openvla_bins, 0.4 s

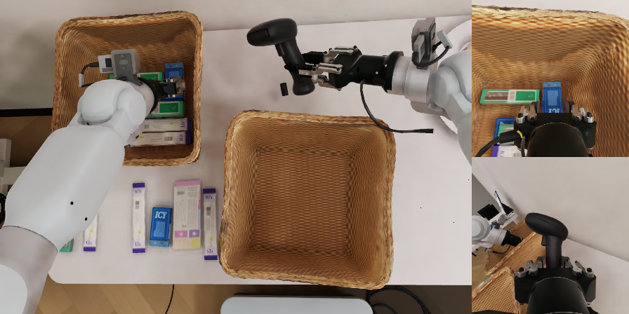R 110 -178 752, -82 -21 53, 53 -63 57, 35. L -148 -171 916, 18 -31 93, 98 -3 -20, 55. Camera 905, -10 -15 -98

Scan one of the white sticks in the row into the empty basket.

128 128 128 128 128 128 0 128 128 128 128 128 128 156
